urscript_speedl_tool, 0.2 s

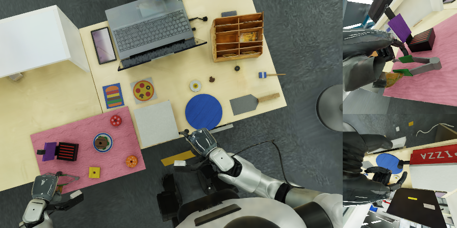R 69 1166 -48, -34 94 7, -53 -25 81, 71, tips 23 94 133, 19 171 137, 2 107 74, -20 110 78, -39 109 74. L -473 1221 -212, -8 100 -1, 12 0 -99, 44, tips 55 -107 118, 61 -157 129, 28 -105 68, 7 -114 72, -12 -119 68. Camera 1263, 0 100 6, 100 0 0

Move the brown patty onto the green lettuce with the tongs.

speedl(in_tool([0.000, 0.000, 0.000, 0.00, 0.00, 0.00]), a=5) # right
rq_move(52) # right
set_thumb([0.000, 0.000, 0.000]) # right
set_index([0.000, 0.000, 0.000]) # right
set_middle([0.000, 0.000, 0.000]) # right
set_ring([0.000, 0.000, 0.000]) # right
set_little([0.000, 0.000, 0.000]) # right
speedl(in_tool([-0.006, -0.006, 0.032, 0.00, 0.00, 0.00]), a=5) # left
rq_move(124) # left
set_thumb([0.000, 0.000, 0.000]) # left
set_index([0.000, 0.000, 0.000]) # left
set_middle([0.000, 0.000, 0.000]) # left
set_ring([0.000, 0.000, 0.000]) # left
set_little([0.000, 0.000, 0.000]) # left
